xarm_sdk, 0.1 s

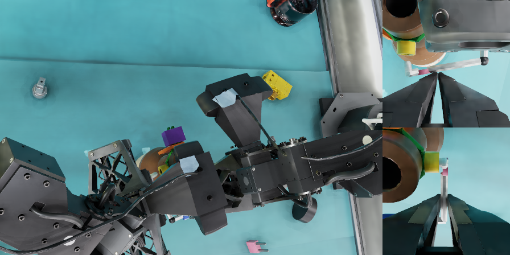R -78 -66 141, 2 -2 -100, 28 -96 2, 4. L -86 29 131, 15 -56 -82, -96 -27 1, 0. Camera -114 199 696, 19 -38 -90, -9 -92 37
right.set_servo_cartesian([-78.3, -65.7, 140.9, 178.9, -0.7, 16.0])
right.set_gripper_position(47)
left.set_servo_cartesian([-85.8, 29.4, 131.1, 179.6, -35.3, -74.0])
left.set_gripper_position(0)

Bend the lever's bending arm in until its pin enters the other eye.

right.set_servo_cartesian([-78.3, -65.7, 140.9, 178.9, -0.6, 16.0])
right.set_gripper_position(0)
left.set_servo_cartesian([-85.3, 29.3, 131.1, 179.6, -35.4, -73.9])
